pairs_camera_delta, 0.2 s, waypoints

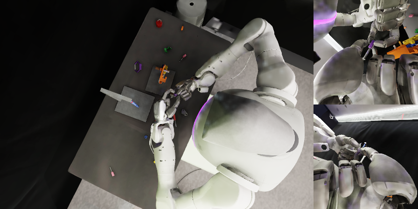R 102 -55 890, -46 50 -74, 57 -47 -67, 10, tips -47 -78 195, -46 -94 195, -29 -70 100, -9 -76 95, 8 -85 85. L 97 -52 878, 72 -67 18, -69 -71 11, 23, tips -45 80 193, -43 111 193, -23 78 97, -4 79 90, 17 85 83. Camera 1089, 0 -9 -100

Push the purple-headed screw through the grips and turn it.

R: position x=+1 y=+0 z=+0 rotation rx=-0.3 ry=-0.1 rz=-0.4 grip=-10 | L: position x=-11 y=+12 z=+5 rotation rx=+0.1 ry=+0.3 rz=-0.1 grip=+3 thumb thumb_x=+0 thumb_y=+1 thumb_z=+0 index index_x=+0 index_y=+0 index_z=+0 middle middle_x=+0 middle_y=+0 middle_z=+0
